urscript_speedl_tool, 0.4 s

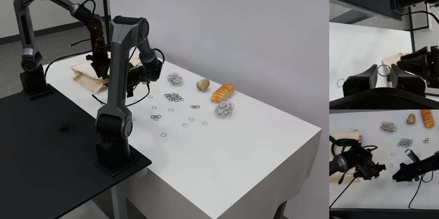R -202 570 1143, -73 48 49, -24 -85 48, 21. L -272 580 1238, 1 100 0, -85 1 52, 21. Camera 727, 0 52 85, 100 0 0

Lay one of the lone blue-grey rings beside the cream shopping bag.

speedl(in_tool([0.003, 0.005, 0.066, -0.05, 0.04, -0.03]), a=5) # right
rq_move(226) # right
speedl(in_tool([0.001, 0.000, 0.000, 0.01, 0.00, 0.01]), a=5) # left
rq_move(229) # left
